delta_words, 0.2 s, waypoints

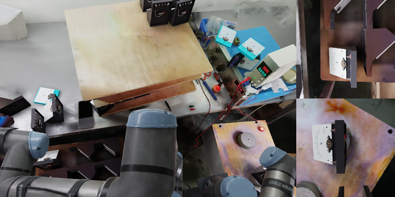R 645 885 118, 2 100 2, -81 3 -59, 25. L -411 885 170, -1 100 4, 19 4 -98, 87. Camera 1027, 8 89 45, 100 -9 0

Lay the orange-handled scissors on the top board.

R left 56 up 67 away 21 tipaway 0 close 1 L right 0 open 1
